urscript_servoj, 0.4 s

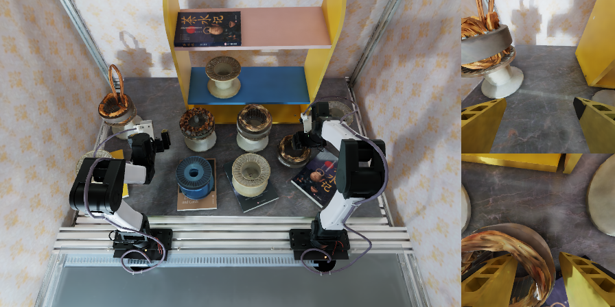R joints -1 99 61 -34 -5 -7, 364 -295 44, 30 8 -95, 13 -99 -4, 56. L joints 0 90 22 46 -11 -4, 388 317 88, 91 15 -38, 16 -99 -1, 93. Camera -177 -13 949, 48 1 -87, 0 -100 -1
servoj([-0.0205, 1.7335, 1.0609, -0.5917, -0.0808, -0.1290]) # right
rq_move(102) # right
servoj([0.0013, 1.5724, 0.3834, 0.8009, -0.1972, -0.0628]) # left
rq_move(0) # left

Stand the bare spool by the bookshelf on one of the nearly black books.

servoj([-0.0371, 1.5248, 1.1399, -0.8607, -0.0525, -0.1565]) # right
rq_move(101) # right
